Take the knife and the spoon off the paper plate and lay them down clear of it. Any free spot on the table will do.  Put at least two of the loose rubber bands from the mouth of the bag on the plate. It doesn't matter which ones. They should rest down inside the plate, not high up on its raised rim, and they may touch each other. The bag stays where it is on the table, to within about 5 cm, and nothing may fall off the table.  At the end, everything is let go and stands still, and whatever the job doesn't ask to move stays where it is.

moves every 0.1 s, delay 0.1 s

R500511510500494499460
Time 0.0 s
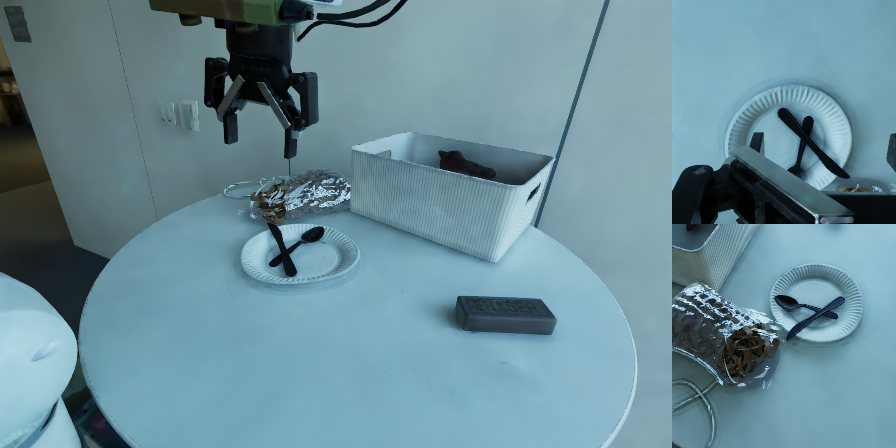C526 R473533363492600504407491536088e412474261

R499522519500489499460
R499532529500484498460
R499537534500481497460
R500533530499483497466
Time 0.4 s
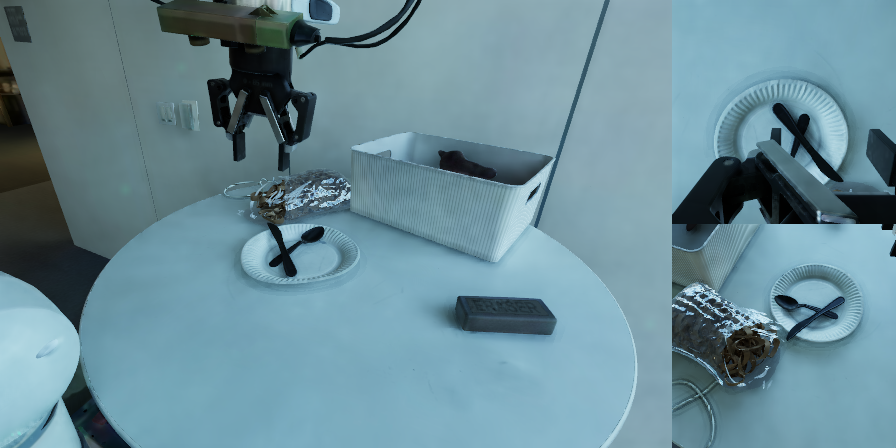C526 R472540369492600503403492525055e415472264

R501532529499483497476
R502532530500482497485
R503528527500483497495
R503530528500483497500
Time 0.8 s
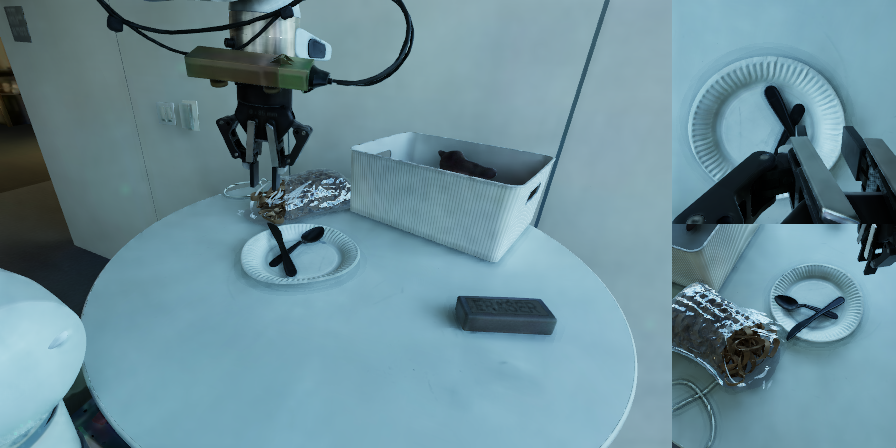C526 R471550377494600501401494508030e419469271

R503532530500482497500
R503529527500483497500
R502531528500483497500
R503530528501483497500
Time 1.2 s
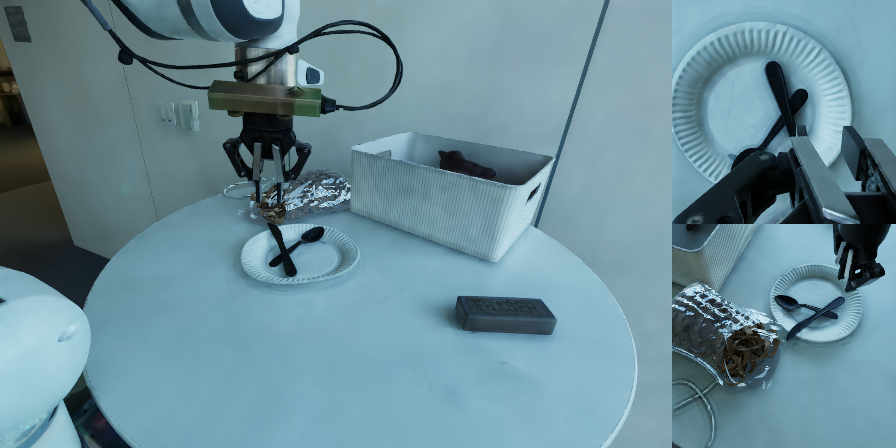C526 R471559385496600500400496492030e423467278

R503528527501484497500
R503520519500488498500
R503516517500490498500
R504513516501491498500
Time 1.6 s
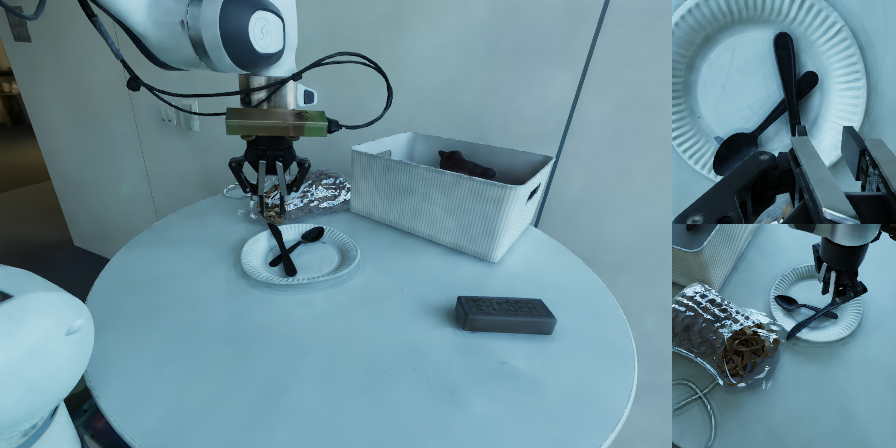C526 R470567391497600499402497479030e426466286

R504511516501491498500
R504509515501492498500
R504508513501493498500
R505506513501494499500
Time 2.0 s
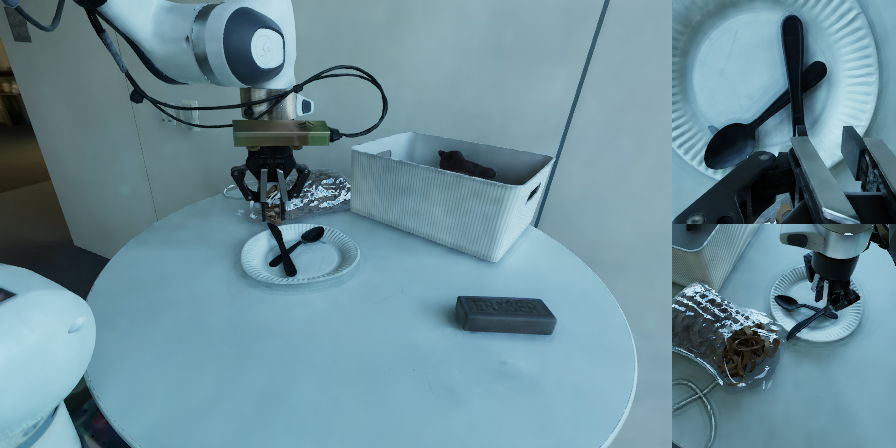C526 R470571394498600499404498472030e427465289

R505505512501494499500
R505504512501494499500
R505504513501495499500
R504502511501496499500
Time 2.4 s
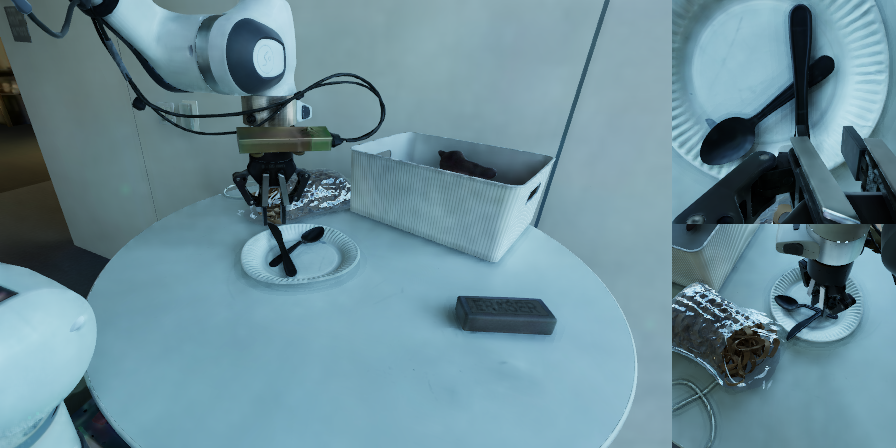C526 R470574395499600499405499468030e428465292

R504500510501497499500
R504498508
R504497507
R505497507
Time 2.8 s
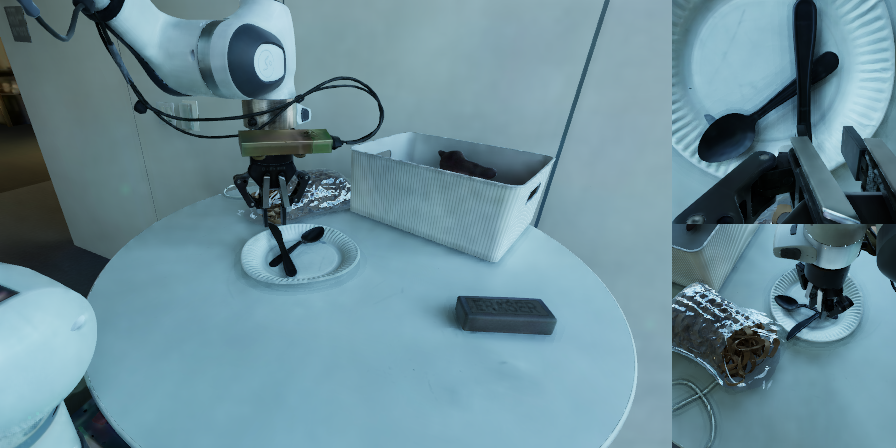C526 R470574396499600499406499467030e428465293

R504497507
R504497506
R503498504
R502499502
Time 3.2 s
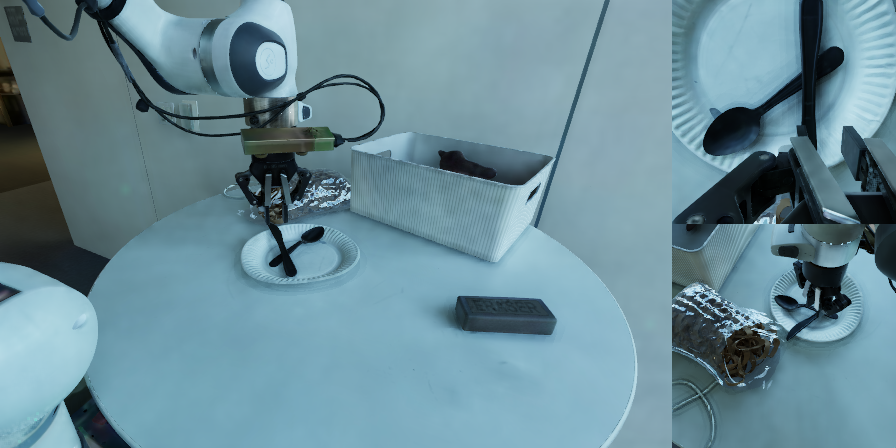C526 R471574398499600500406500466030e429465293

hold
hold
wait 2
R500513501
R501527503
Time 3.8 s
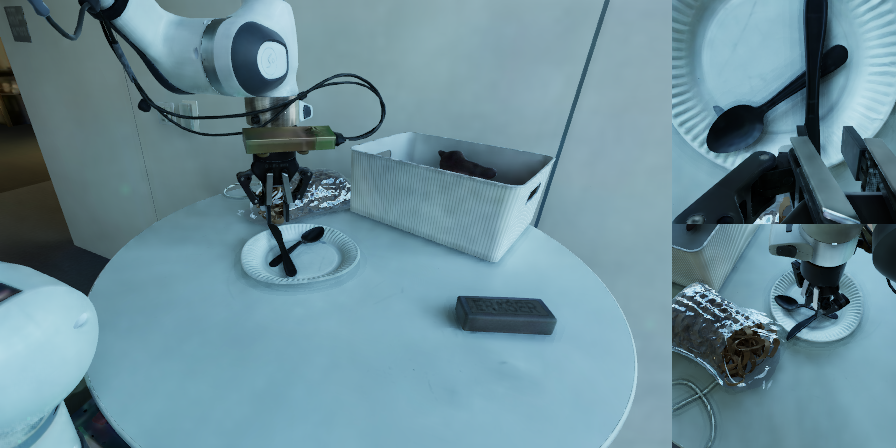C526 R471574398500600500406500466030e429465295

R501534502
R499538499
R498532498
R497524497
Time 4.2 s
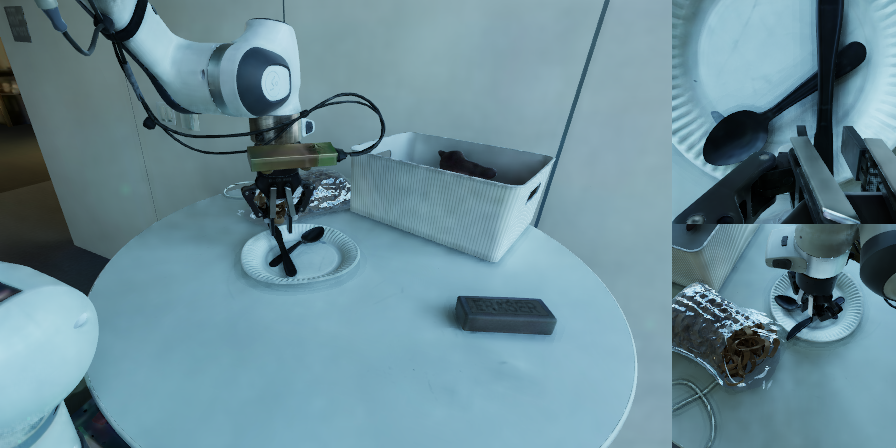C526 R473583399500600499406500465030e430465299

R496514497
R496507497
R496503496
R496502496
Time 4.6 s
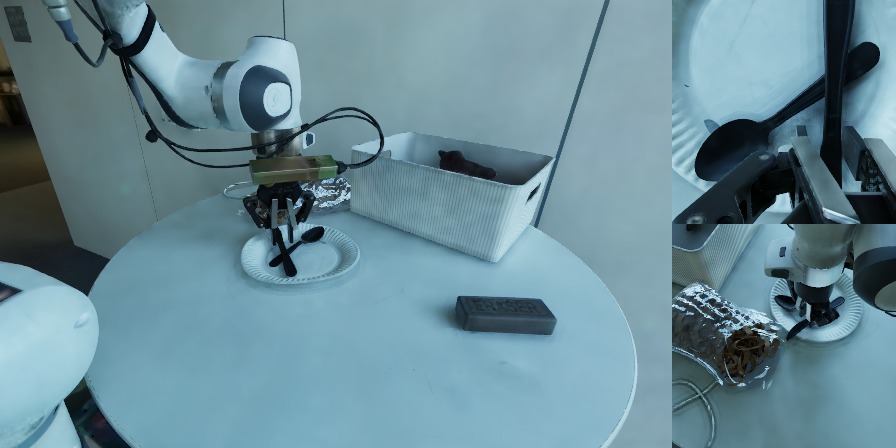C526 R473586400501600499406500465030e431466302

R495502496501501501470
R495502496501501501470
R495502496501501501474
R496500497501501501484
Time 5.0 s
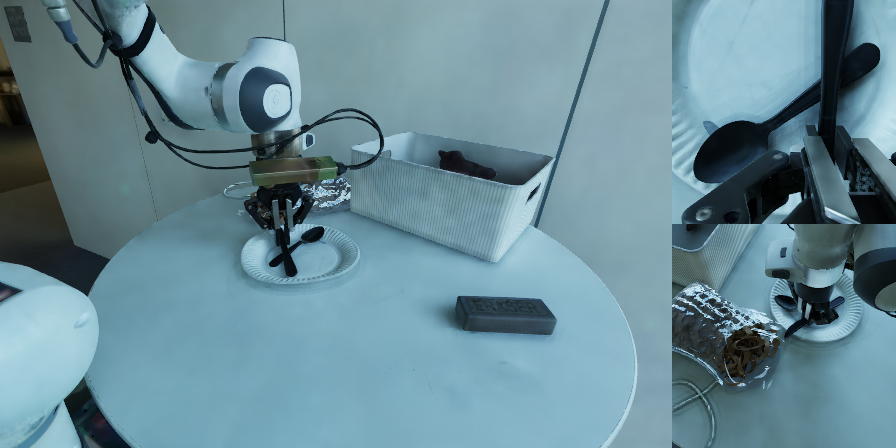C526 R473587400501600499406500465015e431466302

R496500497500501501485
R496500497500501501485
R497500497500501501485
R497500498
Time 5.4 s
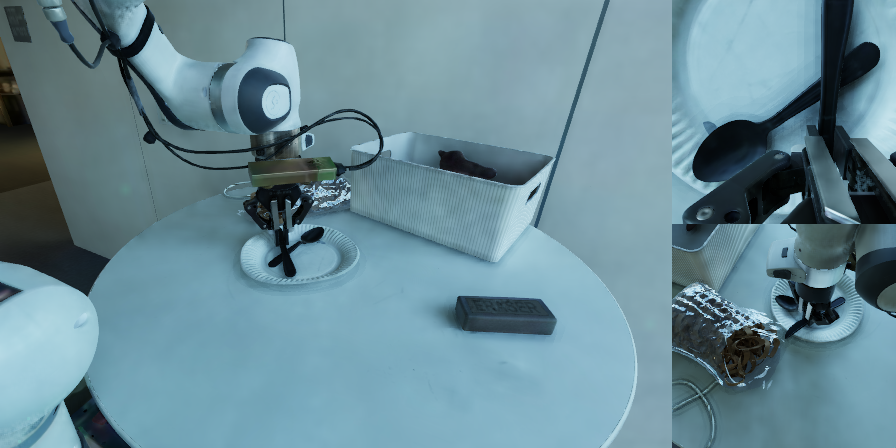C526 R472587399500600500406500466015e431466301

R498500498
hold
hold
R500480500
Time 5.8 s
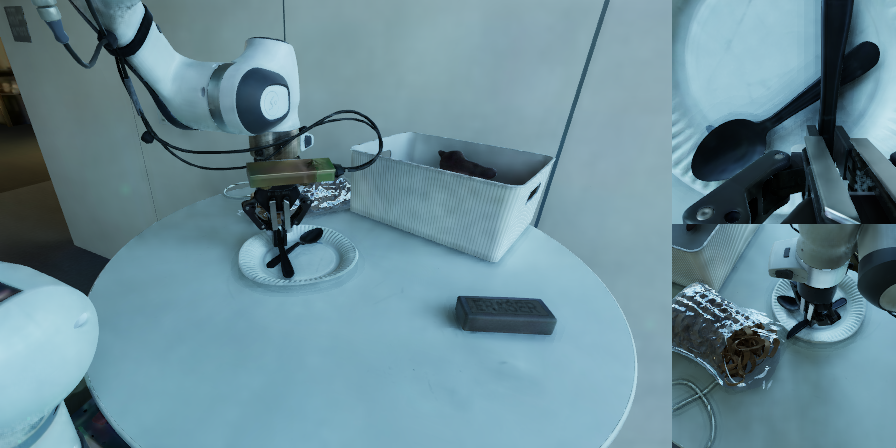C526 R471587399500600500406500466015e430465300

R501460500
R501461500
R501467502
R501480502
R502490503
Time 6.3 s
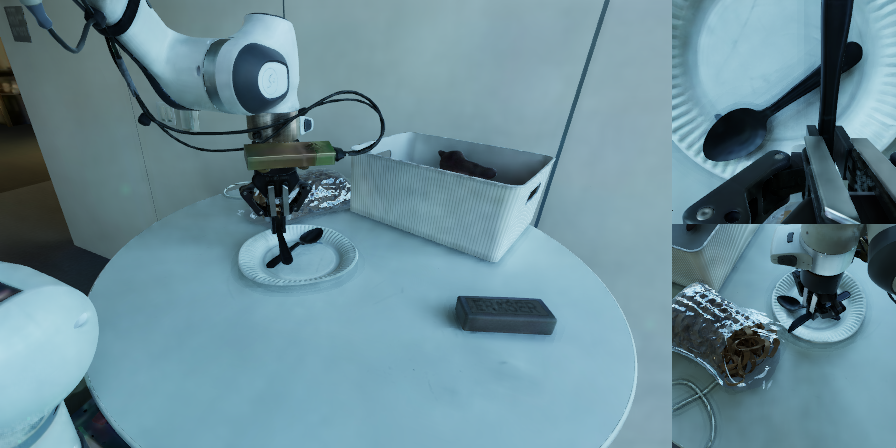C526 R471578398499600502406500466015e430465295

R502494503
R502495503
R503495504
R504496504
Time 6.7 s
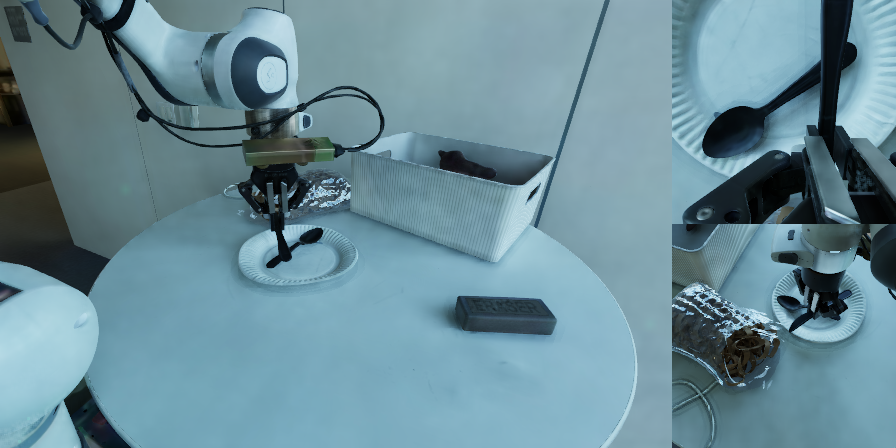C526 R471577398499600501406499466015e429465295

R504499503
R504501502
R503503501
R503502500
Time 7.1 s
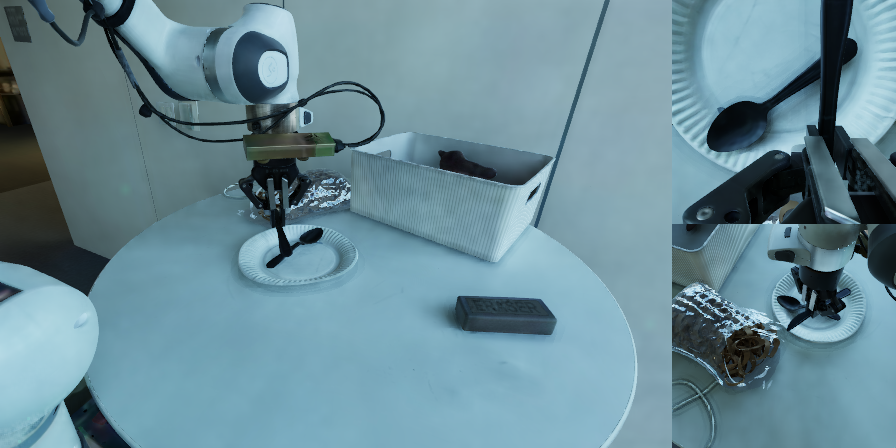C526 R471576399499600500406499466015e429465296

R502501499
hold
hold
hold
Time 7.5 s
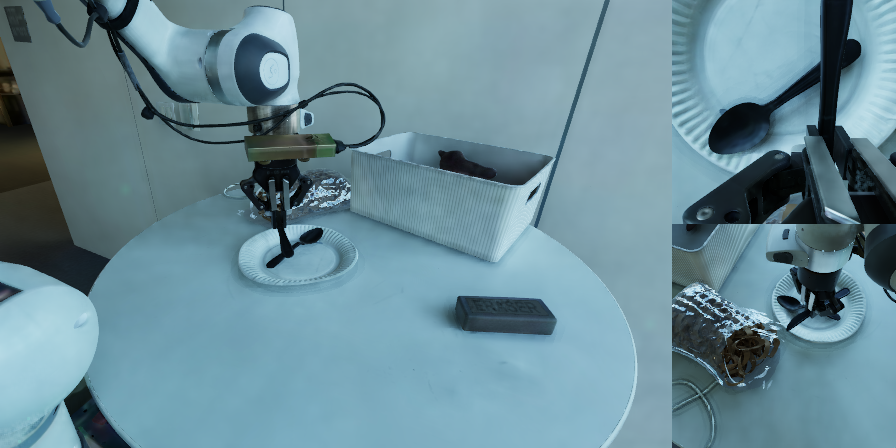C526 R472577399500600499406499466015e429465296

R486499496500506500490
R472498492500511500490
R459497489501516500490
R451497484501518500490
R456497482502515500490
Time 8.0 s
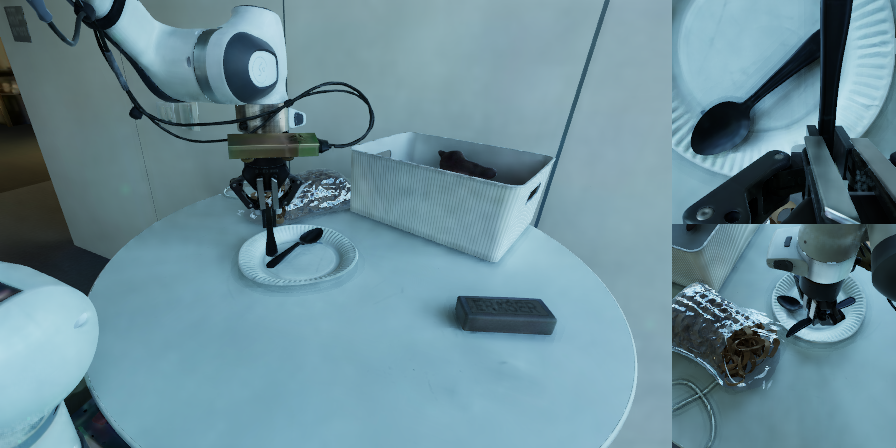C526 R463577399500600498402500480015e428465295

R455498480502516501490
R453500479502517501490
R458501481502515502490
R460508482502514502490
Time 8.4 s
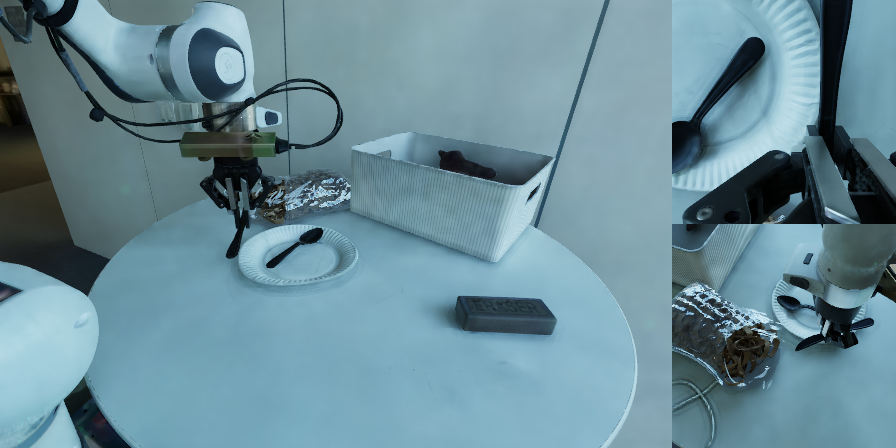C526 R452576396502600498400502495015e425465289

R465512484502513502490
R470515486502511502490
R478512490503507502490
R484513493504504502490
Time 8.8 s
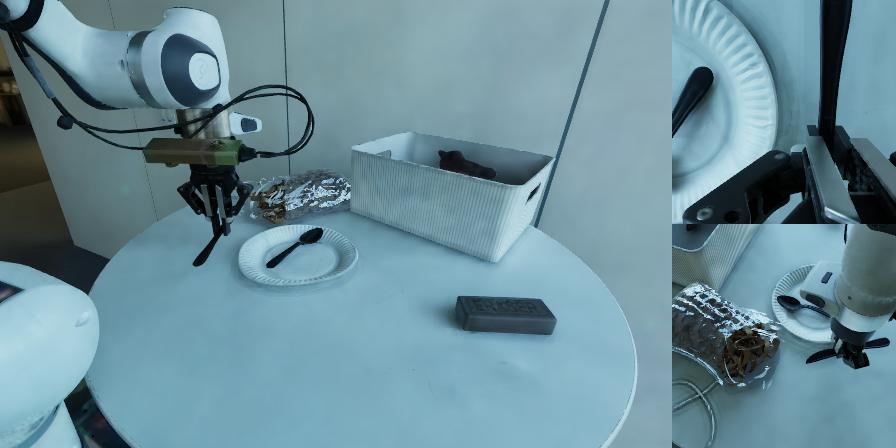C526 R444580393502600496400502506015e423466287

R488514495504503502490
R489514496504502503490
R489514496503501503490
R490513497503501502490
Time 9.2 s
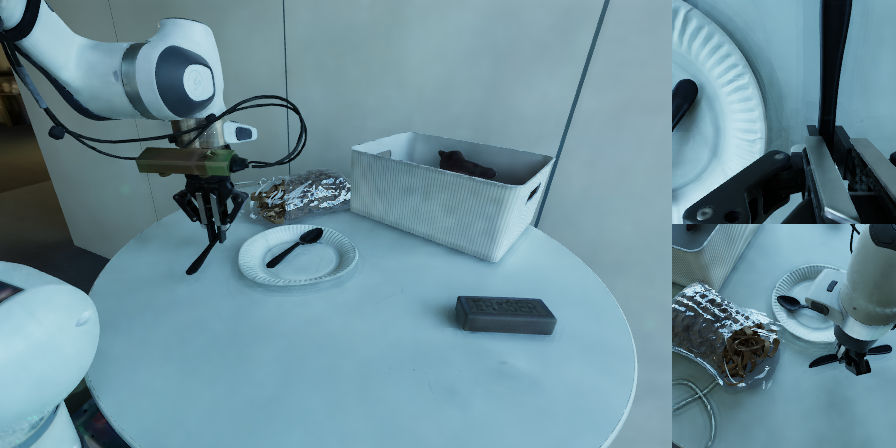C526 R443583392502600497400502508015e423466287

R491513499503500502490
R491514500503500502490
R492515500503500502490
R492513500503500502490
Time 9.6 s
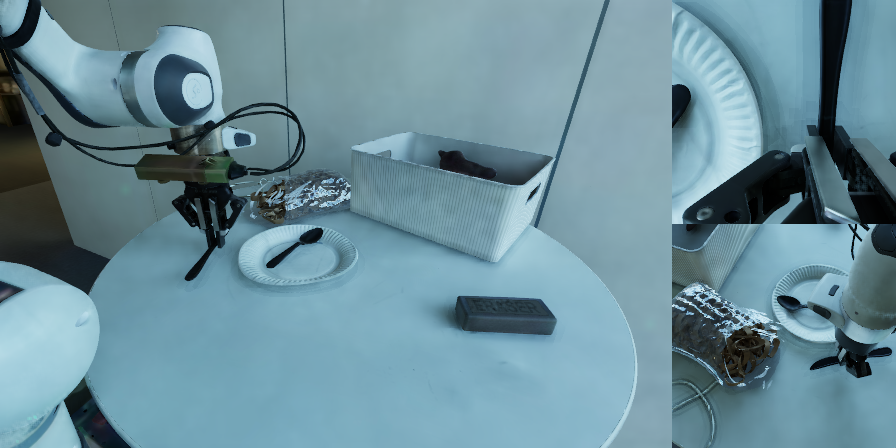C526 R443585391502600498400502508015e423466287

R492510500502501502490
R493507500502501502490
R493505500502500502515
R493505500503500502515
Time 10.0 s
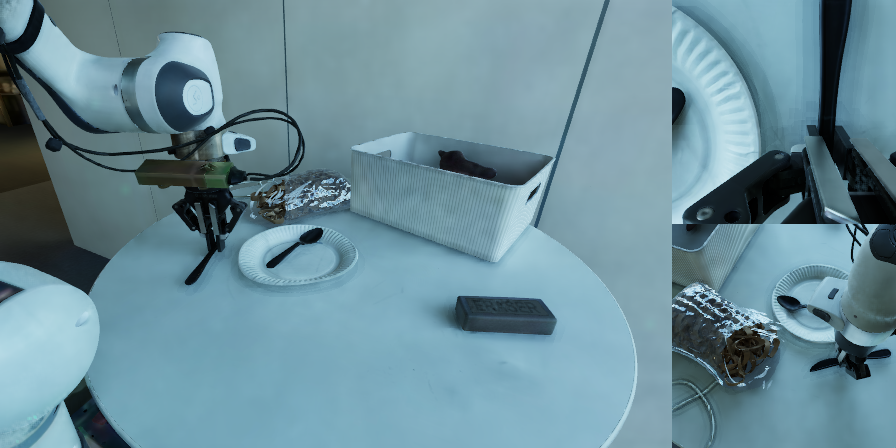C526 R443586391502600497400502508015e423465288

R493505500503500502515
R494504499502500502506
R496503499
R498501499
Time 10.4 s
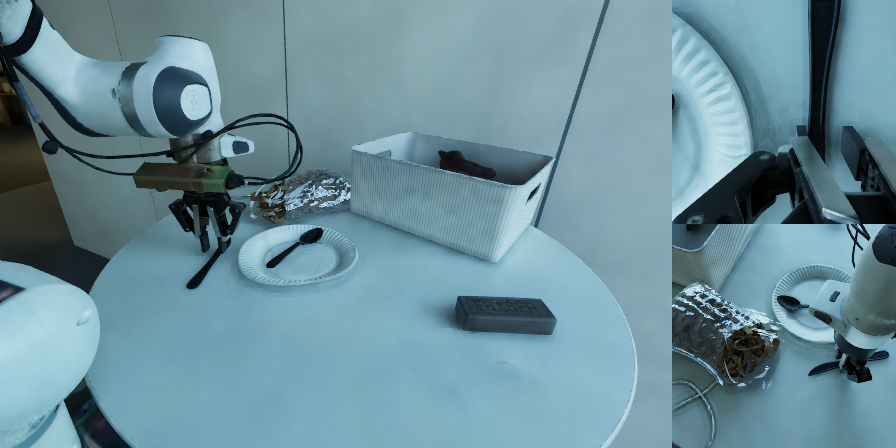C526 R441588391500600499400500509030e423465288

hold
hold
R501498499
R501498499
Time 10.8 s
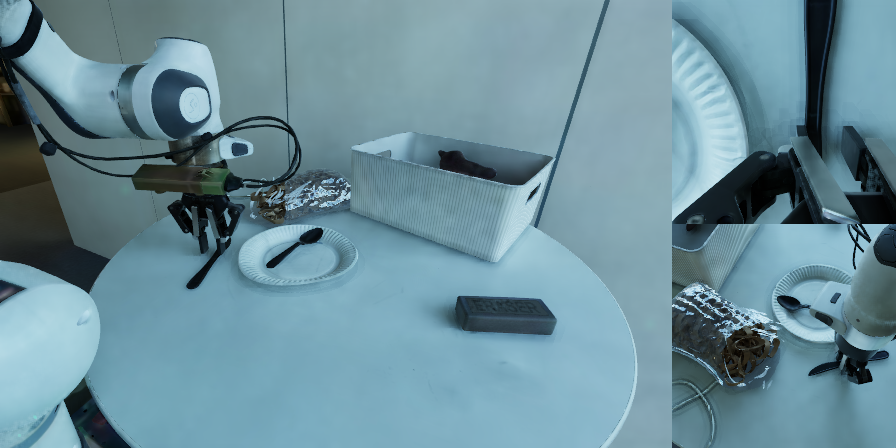C526 R441588391500600499400500509030e423465288

R501498499
R500498499
hold
hold
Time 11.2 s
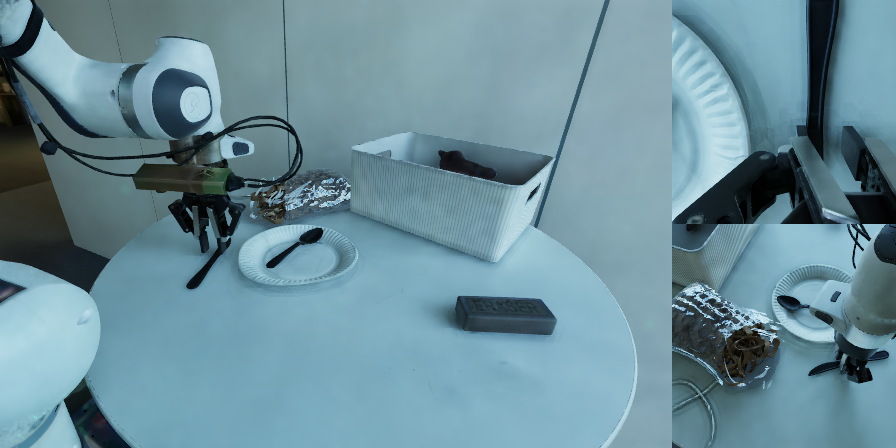C526 R441588391500600500400500509030e423466287

hold
hold
R501486499500503500500
R502471500500505500500
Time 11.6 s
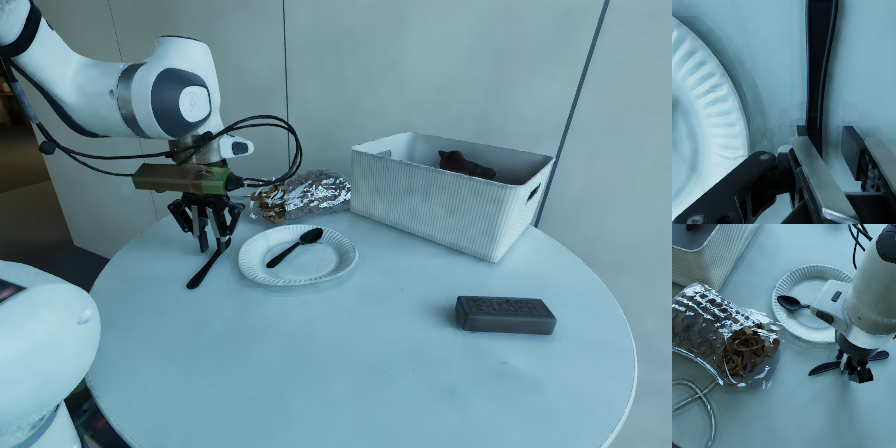C526 R441587391500600500400500509030e423466286

R516460501499512500500
R531452503499518500500
R544464504499521499500
R551478505498521499500
